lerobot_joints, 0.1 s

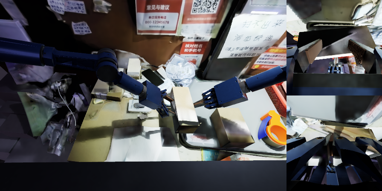R joints -12 -1 -136 -67 -33 -49, 347 -235 150, 14 60 -79, -99 2 -15, 0. L joints 3 71 -86 83 -26 17, 342 -131 141, 6 -72 -69, 100 -1 10, 61. Torso joints 36. Base. Head 0 53. Camera 23 1 648, 60 -1 -80, -1 -100 0
{"right_j1.pos": -11.5, "right_j2.pos": -0.7, "right_j3.pos": -135.6, "right_j4.pos": -66.6, "right_j5.pos": -32.9, "right_j6.pos": -49.4, "right_grip.pos": 0, "left_j1.pos": 2.7, "left_j2.pos": 70.5, "left_j3.pos": -86.4, "left_j4.pos": 82.5, "left_j5.pos": -26.0, "left_j6.pos": 17.4, "left_grip.pos": 81, "t1.pos": 36.5, "forward.pos": 0.0, "left.pos": 0.0, "turn_left.pos": 0.0, "pan.pos": -0.1, "tilt.pos": 52.9}

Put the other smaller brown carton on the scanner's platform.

{"right_j1.pos": -12.5, "right_j2.pos": -3.1, "right_j3.pos": -136.1, "right_j4.pos": -64.2, "right_j5.pos": -33.1, "right_j6.pos": -53.1, "right_grip.pos": 0, "left_j1.pos": 2.2, "left_j2.pos": 72.7, "left_j3.pos": -85.1, "left_j4.pos": 83.6, "left_j5.pos": -26.1, "left_j6.pos": 15.5, "left_grip.pos": 79, "t1.pos": 36.5, "forward.pos": -0.2, "left.pos": -0.2, "turn_left.pos": 0.0, "pan.pos": 0.0, "tilt.pos": 52.9}
